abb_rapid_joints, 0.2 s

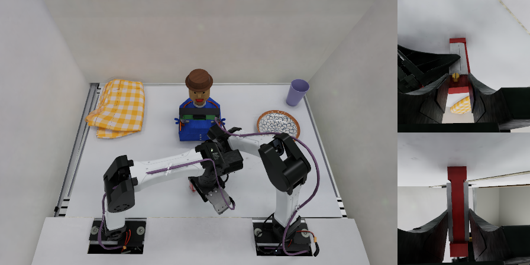R joints 36 110 67 -47 -44 89, 182 8 69, -43 57 -70, -80 -60 0, 31. L joints -69 110 97 -80 0 74, 153 -1 125, -3 6 -100, -59 80 7, 33. Camera -139 -17 935, 53 2 -85, 1 -100 -2
T_ROB_R: MoveAbsJ [36.2,110.3,67.4,-47.1,-44.4,89.4], vmax, fine, tool0;
T_ROB_R: g_MoveTo 31.5;
T_ROB_L: MoveAbsJ [-69.4,110.1,97.1,-80.4,0.0,74.3], vmax, fine, tool0;
T_ROB_L: g_MoveTo 33.0;

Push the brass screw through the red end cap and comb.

T_ROB_R: MoveAbsJ [36.2,110.3,67.5,-47.2,-44.4,89.6], vmax, fine, tool0;
T_ROB_R: g_MoveTo 20.9;
T_ROB_L: MoveAbsJ [-69.4,110.0,97.4,-79.9,0.3,74.2], vmax, fine, tool0;
T_ROB_L: g_MoveTo 33.6;
